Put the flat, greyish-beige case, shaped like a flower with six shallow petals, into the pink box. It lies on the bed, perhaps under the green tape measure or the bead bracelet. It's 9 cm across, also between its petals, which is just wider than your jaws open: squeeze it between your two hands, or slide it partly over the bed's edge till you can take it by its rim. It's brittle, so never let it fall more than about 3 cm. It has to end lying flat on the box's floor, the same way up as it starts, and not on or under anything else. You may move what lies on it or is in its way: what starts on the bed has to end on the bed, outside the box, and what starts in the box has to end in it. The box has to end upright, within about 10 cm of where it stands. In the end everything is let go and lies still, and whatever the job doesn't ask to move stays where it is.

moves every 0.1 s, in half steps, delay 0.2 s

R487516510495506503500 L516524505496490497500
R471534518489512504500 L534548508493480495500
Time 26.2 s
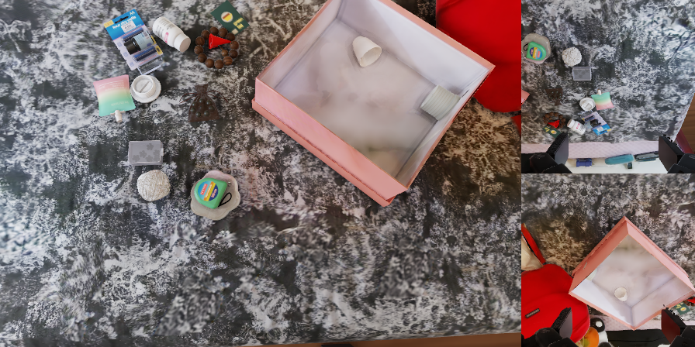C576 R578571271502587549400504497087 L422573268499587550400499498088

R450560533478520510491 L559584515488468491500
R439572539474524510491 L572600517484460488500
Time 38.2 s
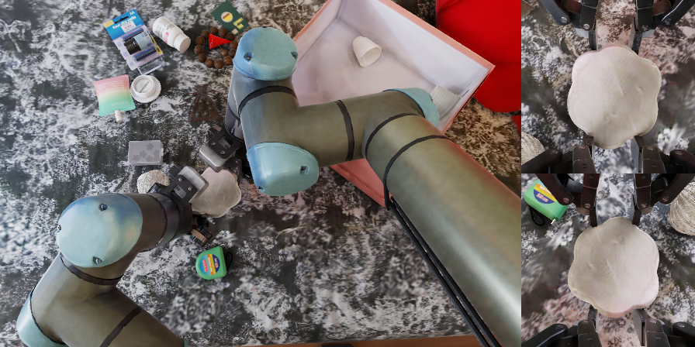C576 R493664292480596479429500570038 L476665275520596520572500430039

R555380520500532500500 L548378549502534499500
R559388524498532501500 L554384552502534499500
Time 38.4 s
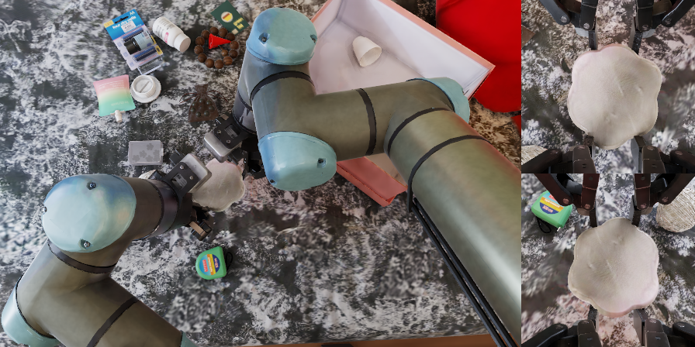C576 R497654294478596482435500576038 L478655278521596518565500424039

R578410537499532503500 L573406565502534499500
R591428543499534503500 L587426573501534497500
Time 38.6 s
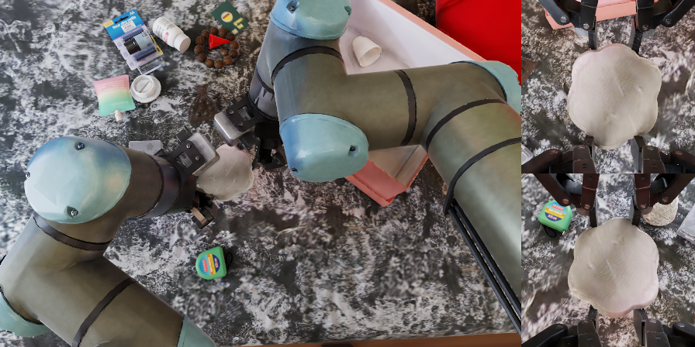C576 R503644296477596484444500583038 L483645282523596516557500417039

R603456553499534503500 L603454582501534497500
R606470555498534501500 L606470583501534497500
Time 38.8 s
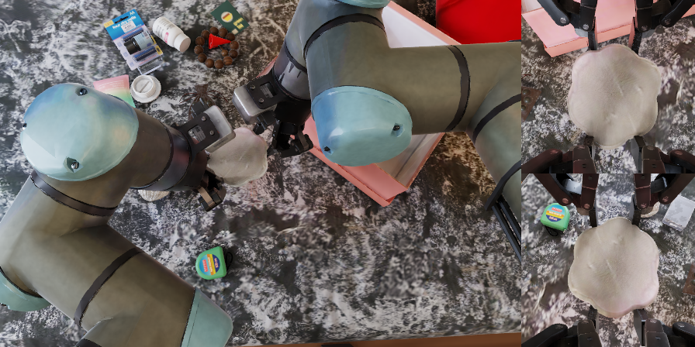C576 R512637300475596487453500588038 L490638289525596513547500412039

R607488557498532501500 L611486585502534499500
R607494557498532501500 L611492585502534499500
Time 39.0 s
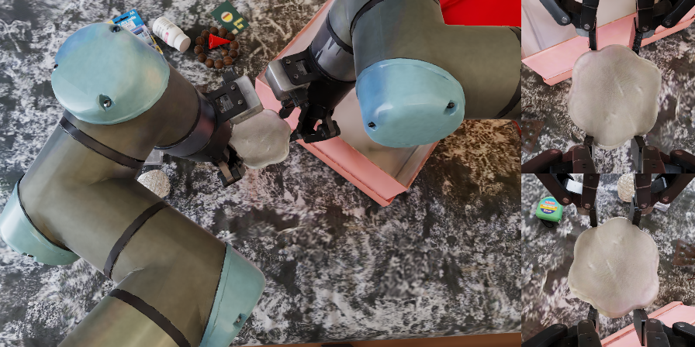C576 R522634306473596489463500593038 L499635297526596511538500407039

R607498557501532502500 L614498585500534500500
R608498559501532502500 L614498585499534498500
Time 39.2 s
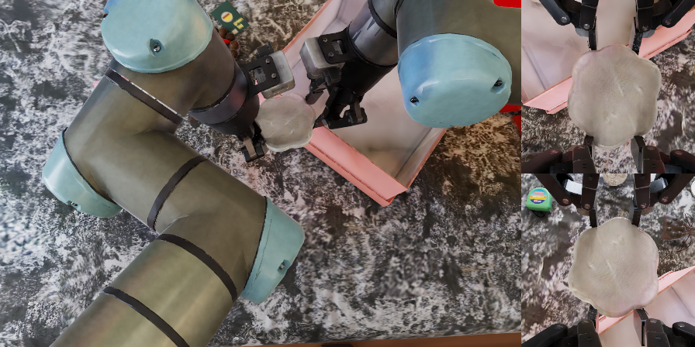C576 R532634311473596492473500596038 L508634304527596508528500404039

R606500558501532502500 L614498585499534498500
R606500558498532501500 L616498584501534497500
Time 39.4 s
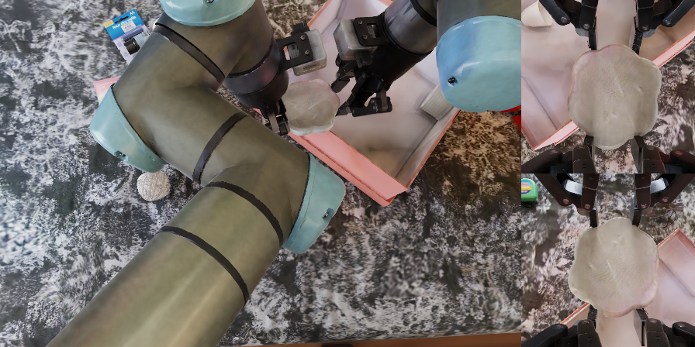C576 R543634317472596496483500599038 L518634313528596505518500402039

R606500558498534501500 L616498584502534499500
R604500559498534501500 L617498583502534499500
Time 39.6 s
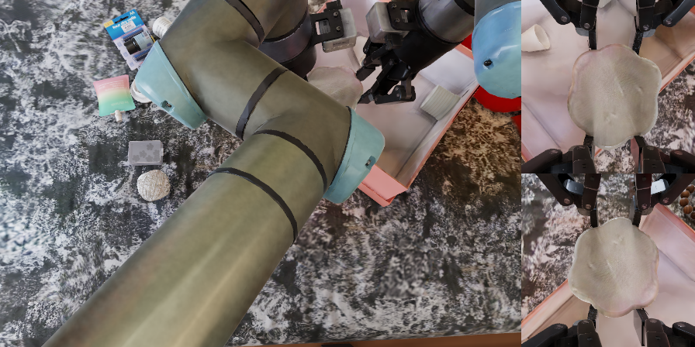C576 R553634322472596499493500600038 L528634321528596502507499400039

R584500547499528503500 L597498567500528500500
R567500538501520502500 L580500554499522498500
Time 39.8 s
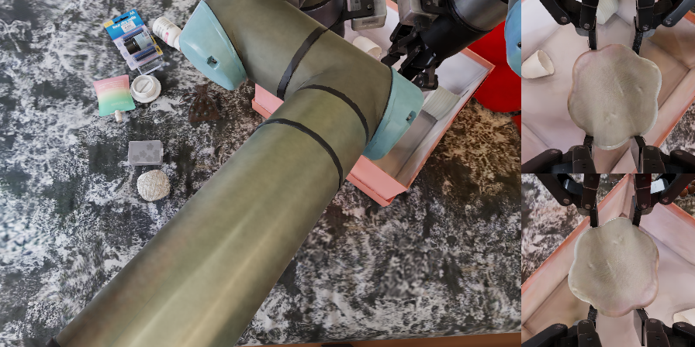C576 R563634328472596501504500600038 L538634329528596499496500400039

R531500519501510502500 L546500525499512498500
R511500508 L525500509499506498500
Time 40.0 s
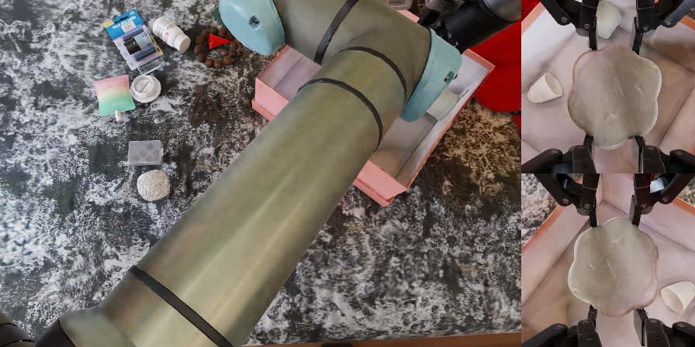C576 R570634331471596503512500599038 L545634334528596497489500401039

R495500498 L507498496
R495498498 L507498496
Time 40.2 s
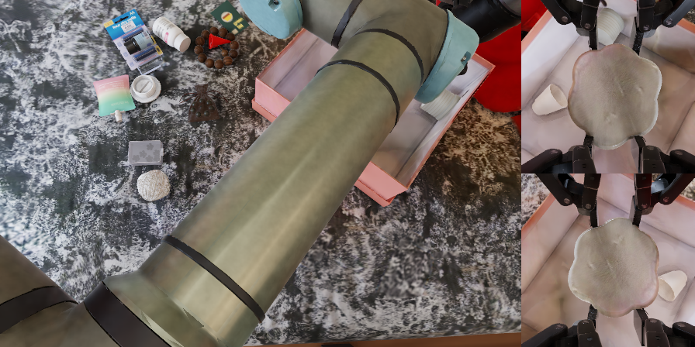C576 R572634333472596504514500599038 L547634336528596496487500401039

R495498498 L507498496
R495498498 L507498496
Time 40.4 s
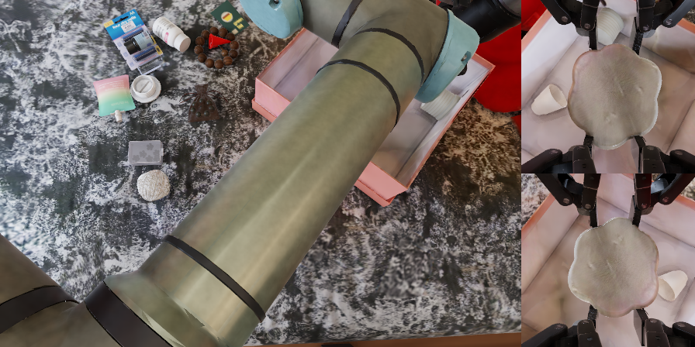C576 R572634332472596504514500599038 L547634336528596496487499401039

R495498498 L507498496
R495498498 L507498496
R496526497 L510524494
R498552497 L514552492
R501580497 L515578494
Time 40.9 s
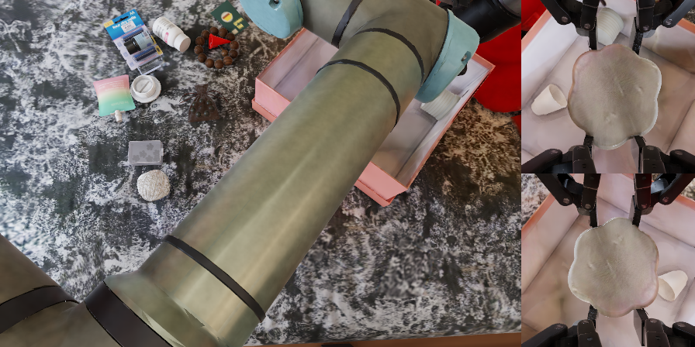C576 R572634332472596504514500599038 L547635336528596496487500401039

R501586497 L515586494
R496590497 L510590494
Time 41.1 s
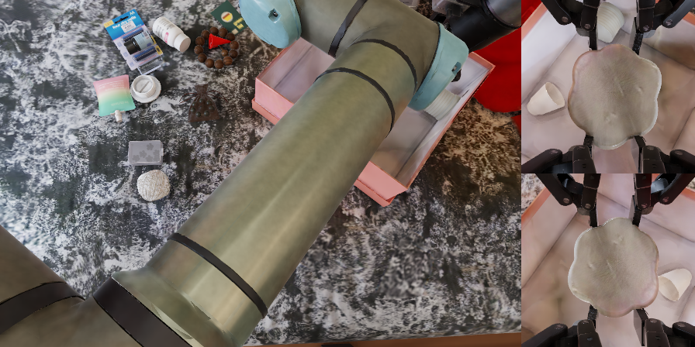C576 R572641332472596504514500599038 L548642336528596496487500401039

R496590497 L509590495
R495590498 L509590495
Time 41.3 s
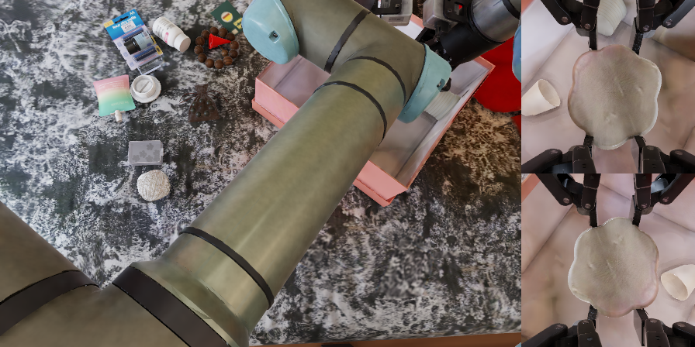C576 R573650332472596504514500599038 L548650336528596496487500401039

R495590498 L509590495
R495574498 L509574495
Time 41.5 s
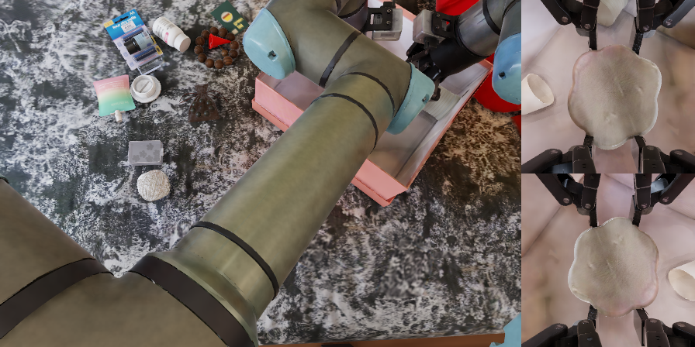C576 R573658332472596504514500599038 L548658336528596496487500401039

R495558498 L509558495
R495538498 L509538495
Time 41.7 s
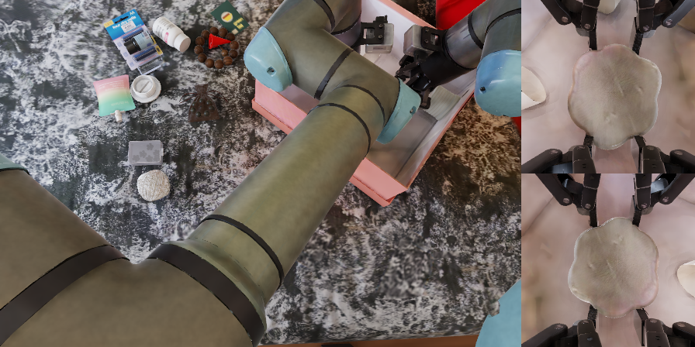C576 R573666332472596504514500599038 L548666336528596496487500401039

R495528498 L506528494
R495522498 L506522494
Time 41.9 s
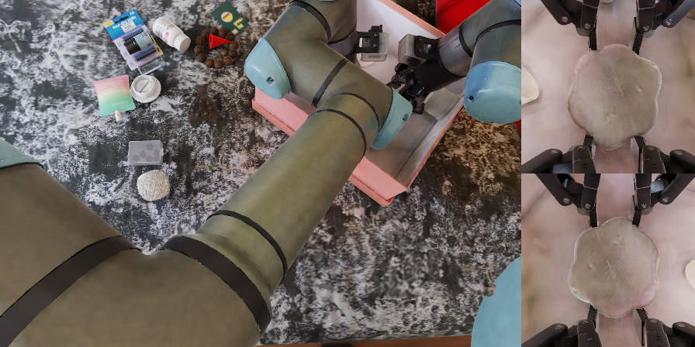C576 R573670332472596504514500599038 L548670336528596496487500401039

R495522498 L507522496
R495514498 L507514496
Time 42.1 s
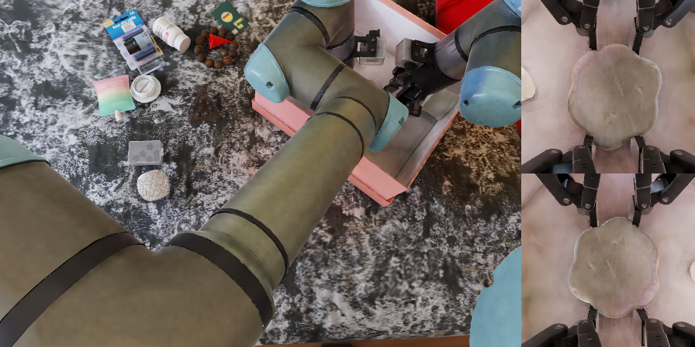C576 R573672332472596504514500599038 L548672335529596496487500401039

R495506498 L507506496
R495500498 L507500496
